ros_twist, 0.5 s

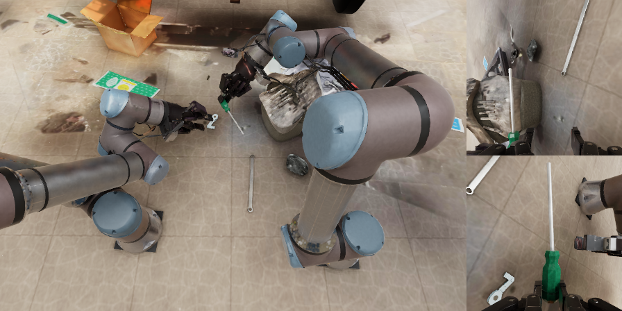R 424 79 194, -37 57 -74, -35 65 68, 21. L 330 132 184, 30 -70 -64, -25 59 -77, 46. Camera -172 10 935, 46 2 -89, 7 -100 1

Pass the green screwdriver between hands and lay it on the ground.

right_twist: {linear: {x: -0.025, y: 0.010, z: -0.026}, angular: {x: 0.07, y: 0.02, z: -0.07}}
right_gripper: {position: 0.000}
left_twist: {linear: {x: 0.000, y: 0.001, z: -0.001}, angular: {x: 0.01, y: 0.00, z: 0.00}}
left_gripper: {position: 0.046}
